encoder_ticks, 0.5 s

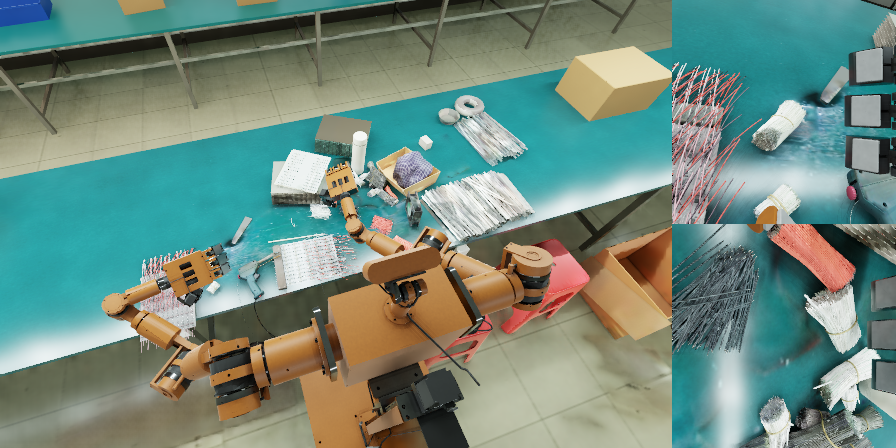R joints 154 -114 -121 -9 91 -37 -87, 722 -91 49, -13 -16 -98, -54 84 -6, 91, tips -130 -38 143, -196 -142 126, -172 -172 124, -146 -198 111. L joints -102 -54 -131 71 -107 -122 -64, 447 526 121, 42 34 -84, 82 -53 20, 69, tips -133 55 132, -163 133 129, -138 161 127, -111 185 115. Camera -209 223 1281, 53 -17 -83, -30 -95 1
3802,750,670,1950,3088,1624,1055,91,-130,-38,143,-196,-142,126,-172,-172,124,-146,-198,111,882,1433,552,2856,833,656,1315,69,-133,55,132,-163,133,129,-138,161,127,-111,185,115

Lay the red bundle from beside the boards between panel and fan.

3809,745,663,1968,3086,1622,1069,85,-130,-40,142,-189,-137,128,-165,-167,127,-141,-193,113,885,1431,554,2856,835,657,1320,69,-133,55,132,-163,134,130,-138,161,127,-112,185,115
